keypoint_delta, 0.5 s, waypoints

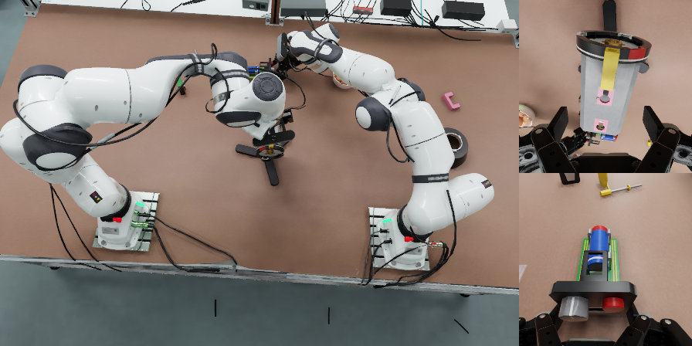R 60 1259 970, -68 74 3, 5 1 100, 78. L 43 986 543, 5 97 24, -98 9 -18, 88. Camera 1276, 1 93 36, 100 -1 0

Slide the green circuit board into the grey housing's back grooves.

R500500500502500540498500460 L509515496479488516491509490
